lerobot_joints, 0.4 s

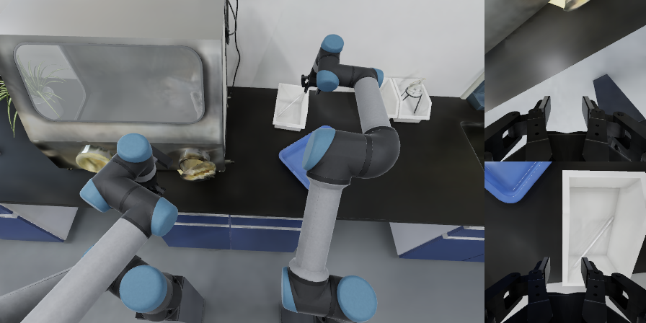R joints -187 -44 53 -111 -88 180, 853 -264 197, 21 1 -98, 12 99 4, 40. L joints -208 -126 132 -96 -80 2, 296 344 241, 8 15 -99, -49 -86 -17, 40. Camera -98 38 1069, 53 0 -85, 4 -100 2
{"right_j1.pos": -187.2, "right_j2.pos": -44.1, "right_j3.pos": 53.1, "right_j4.pos": -111.1, "right_j5.pos": -88.0, "right_j6.pos": 180.3, "right_grip.pos": 47, "left_j1.pos": -207.6, "left_j2.pos": -125.6, "left_j3.pos": 132.0, "left_j4.pos": -96.5, "left_j5.pos": -80.3, "left_j6.pos": 2.2, "left_grip.pos": 47}

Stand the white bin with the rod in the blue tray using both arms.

{"right_j1.pos": -187.2, "right_j2.pos": -42.7, "right_j3.pos": 53.9, "right_j4.pos": -113.2, "right_j5.pos": -87.9, "right_j6.pos": 180.5, "right_grip.pos": 47, "left_j1.pos": -207.6, "left_j2.pos": -125.6, "left_j3.pos": 132.0, "left_j4.pos": -96.5, "left_j5.pos": -80.3, "left_j6.pos": 2.2, "left_grip.pos": 47}
